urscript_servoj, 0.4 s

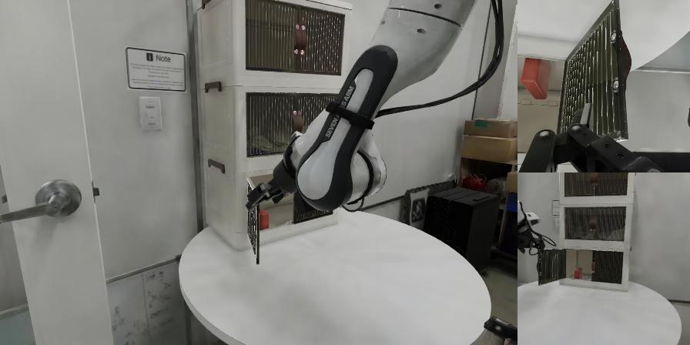R joints 3 22 6 -138 0 205 -3, 647 105 232, 70 12 -70, -17 99 0, 87. Camera 46 500 486, 82 -53 -23, -54 -84 0
servoj([0.0533, 0.3924, 0.0991, -2.4018, -0.0068, 3.5855, -0.0489])
rq_move(0)

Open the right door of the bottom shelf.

servoj([-0.0194, 0.3599, 0.0753, -2.4627, 0.0049, 3.6021, -0.0333])
